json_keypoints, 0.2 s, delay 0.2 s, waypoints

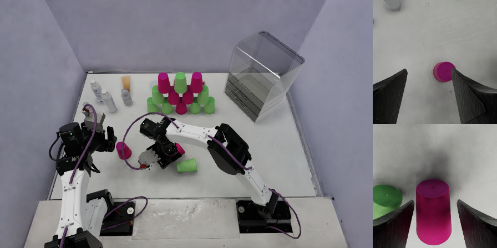R 232 70 33, -9 13 -99, 76 64 2, 62. L 260 313 162, 84 -20 -51, -23 -97 0, 66. Camera -168 1 946, 53 -1 -85, -1 -100 0
{"right": {"points": [242.8, 54.4, 152.0, 201.2, 43.2, 32.8, 263.8, 95.9, 34.1]}, "left": {"points": [159.1, 336.8, 223.3, 249.9, 271.4, 162.4, 269.4, 354.8, 162.2]}}

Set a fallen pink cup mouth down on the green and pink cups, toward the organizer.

{"right": {"points": [242.5, 51.9, 143.7, 200.2, 40.0, 24.8, 263.1, 92.6, 25.4]}, "left": {"points": [159.2, 336.0, 223.2, 250.5, 271.0, 162.7, 269.9, 354.6, 162.9]}}
